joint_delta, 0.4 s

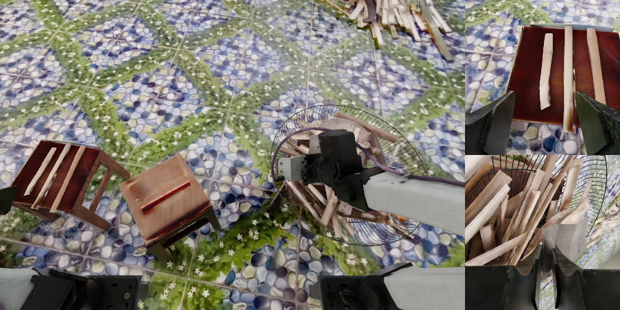R joints 19 88 30 7 6 -80, 335 -249 384, 62 11 -78, 77 8 63, 11. L joints 73 127 54 25 70 46, 257 643 347, 97 -5 -25, -5 -100 0, 70. Camera 23 4 986, 47 -1 -88, 0 -100 2

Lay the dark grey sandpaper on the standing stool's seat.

R512453529429516515489 L500500500499500500499
